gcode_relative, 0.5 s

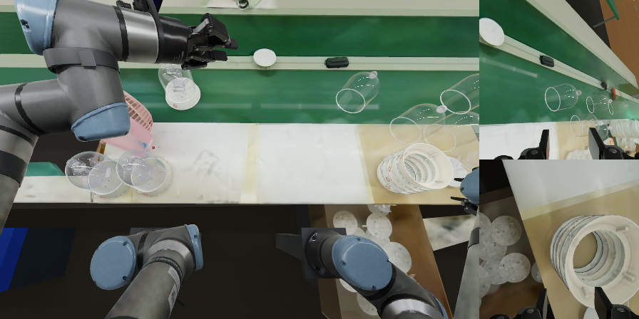R 176 -593 234, 26 -8 -96, 93 -26 27, 49. L 458 27 419, 42 -76 -50, -9 -58 81, 41. Camera 77 2 758, 33 -1 -94, 0 -100 1

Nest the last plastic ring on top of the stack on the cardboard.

T1 G91 G1 X0.1 Y0.3 Z-0.6 A0.0 B0.0 C0.0 S48.1
